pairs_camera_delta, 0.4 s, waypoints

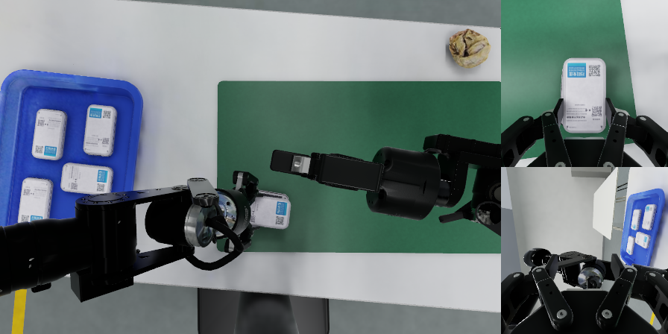R 28 -8 378, -98 -18 8, 8 1 100, 76. L 10 85 642, 37 10 92, -12 99 -5, 59. Camera 695, -1 -1 -100

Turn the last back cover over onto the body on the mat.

R: position x=+0 y=+0 z=-1 rotation rx=+0.0 ry=-0.3 rz=+0.3 grip=-1 | L: position x=-2 y=-11 z=+10 rotation rx=+2.8 ry=-1.3 rz=+2.6 grip=-7
